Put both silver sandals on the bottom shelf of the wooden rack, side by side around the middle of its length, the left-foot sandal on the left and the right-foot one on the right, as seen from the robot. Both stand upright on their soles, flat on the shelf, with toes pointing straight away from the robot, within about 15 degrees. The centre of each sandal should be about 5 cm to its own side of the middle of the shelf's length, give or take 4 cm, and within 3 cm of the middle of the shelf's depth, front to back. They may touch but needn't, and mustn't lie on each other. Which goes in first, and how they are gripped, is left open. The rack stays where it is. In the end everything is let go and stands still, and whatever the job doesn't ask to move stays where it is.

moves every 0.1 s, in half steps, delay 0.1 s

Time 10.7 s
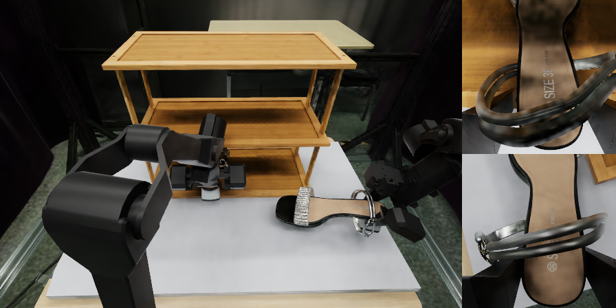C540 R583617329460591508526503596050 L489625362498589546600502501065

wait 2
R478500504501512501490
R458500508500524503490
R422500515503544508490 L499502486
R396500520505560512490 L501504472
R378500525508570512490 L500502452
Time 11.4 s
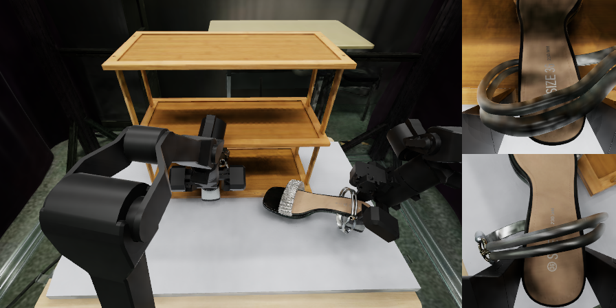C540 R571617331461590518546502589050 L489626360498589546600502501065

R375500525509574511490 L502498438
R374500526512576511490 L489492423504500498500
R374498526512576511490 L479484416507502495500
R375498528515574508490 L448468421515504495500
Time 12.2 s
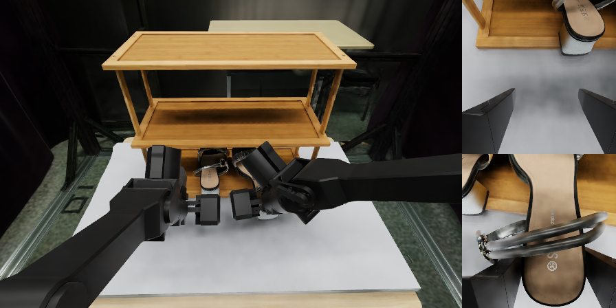C540 R524619340491581558599499516050 L475617334502581559600499499065

R484518550504512498490 L463476469514498502500
R494516540500510500490 L485488487507500501500
R493514537499508501490 L494496495
R496508534493506499490
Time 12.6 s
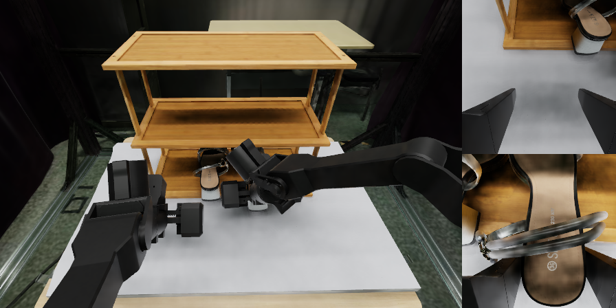C540 R520625351497580560600498508050 L467612327500575567600500500065

R497502530486504498490
R500498527483504498490
R500500524483502498490
R500500524490502499490
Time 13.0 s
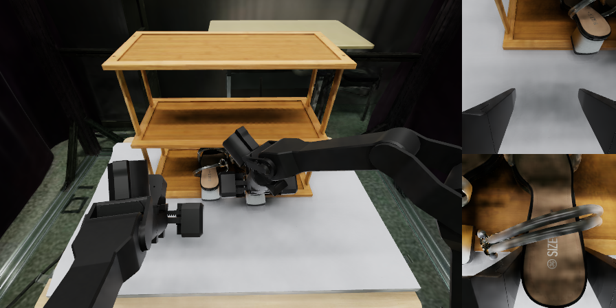C540 R519626357500585552600498505049 L467612327500574567600500500066

R500500524493502499490
R501500514
R500500506
hold
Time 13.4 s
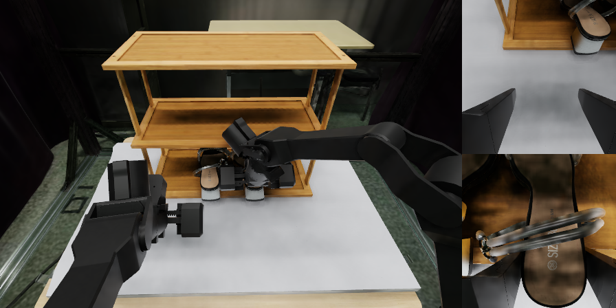C540 R519626361500588548600498504049 L467611327500574567600500500066

hold
R501502501501500499517
R501502501501500499517
R501500501500500500515
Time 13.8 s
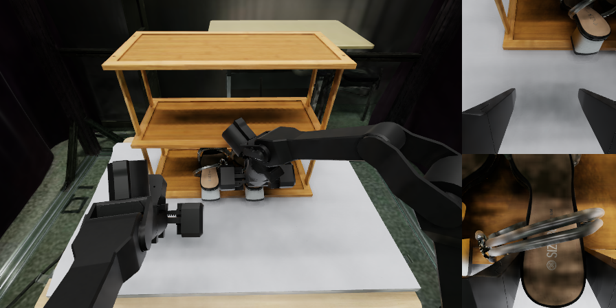C540 R519626361501587548600497503059 L467611327500574567600500500066

hold
hold
hold
hold
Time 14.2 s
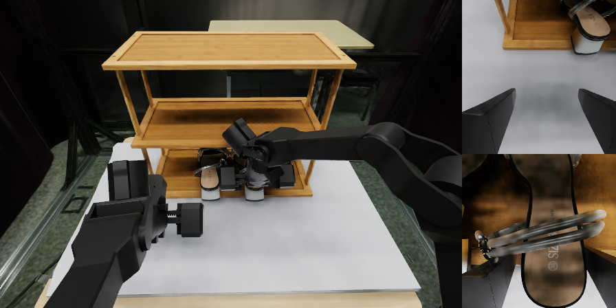C540 R519626361501588548600497504066 L467611327500574567600500500066

R501502484
R500504470
R501504445
R502500426
R514486410503502503500
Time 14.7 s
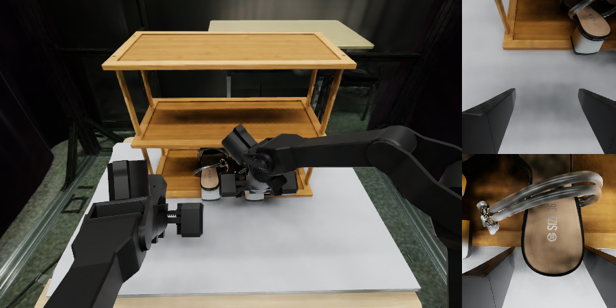C540 R520626353501588548600497504066 L467611327500574567600500500066

R523470402505502507500
R537452405508504512500
R546440410509504516500
R539452433506502514500
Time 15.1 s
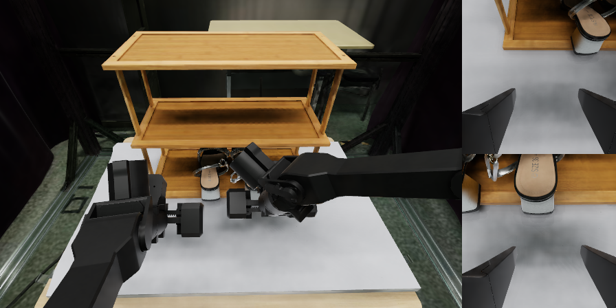C540 R525618334496585552600503502066 L467611327500574567600500500066

R527468455503502508500
R513484479
R504494493
hold
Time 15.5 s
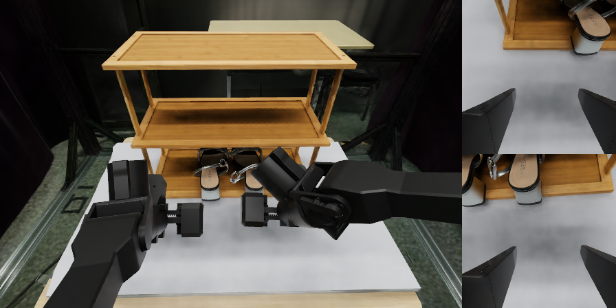C540 R529612327493583555600508501066 L467611327500574567600500500066

hold
hold
hold
hold
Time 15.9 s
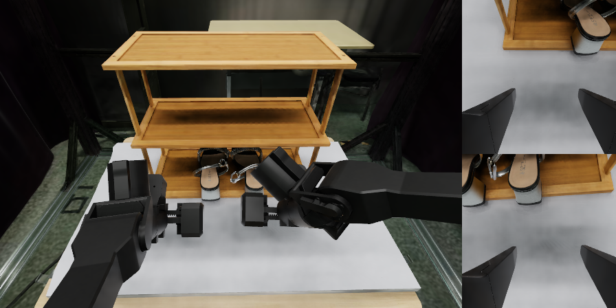C540 R529612327493583555600508501066 L467611327500574567600500500066

hold
hold
hold
hold
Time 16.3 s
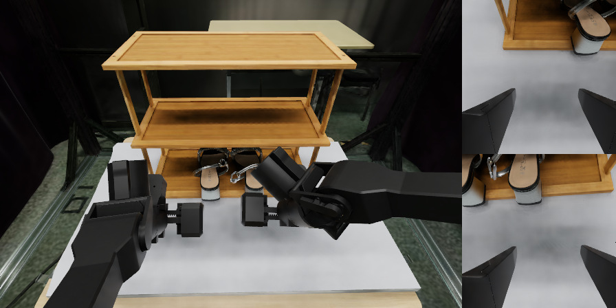C540 R529612327493583555600508501066 L467611327500574567600500500066

hold
hold
hold
hold
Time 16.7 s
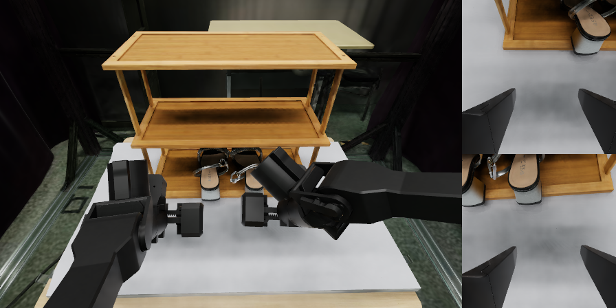C540 R529612327493583555600508501066 L467611327500574567600500500066

done
